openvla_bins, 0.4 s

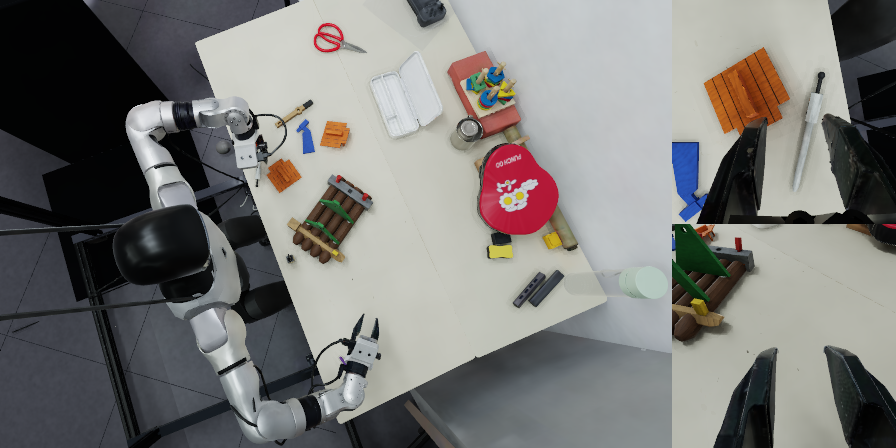R 80 232 894, 28 -80 53, 95 30 -5, 29. L -207 -164 989, 10 54 84, -99 15 2, 35. Camera 1040, 0 -19 -98

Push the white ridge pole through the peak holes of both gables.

129 129 128 127 128 129 91 120 129 140 136 126 145 113
